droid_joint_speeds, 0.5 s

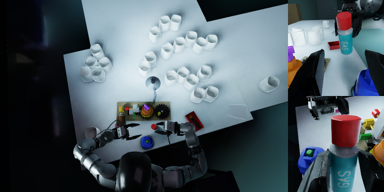R joints -17 -48 2 -15 30 21 73, 235 -90 154, 8 92 -39, 100 -9 -1, 34. L joints -64 63 -113 0 -64 -62 -17, 226 9 151, 19 -98 9, -98 -19 -1, 52. Camera 77 -22 1150, 33 0 -94, -1 -100 0

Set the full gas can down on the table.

[0.02, 0.55, 0.06, 0.15, 0.16, -0.34, -0.03, 1.00, 0.00, -0.01, 0.00, 0.00, 0.00, 0.00, 0.00, 0.35]
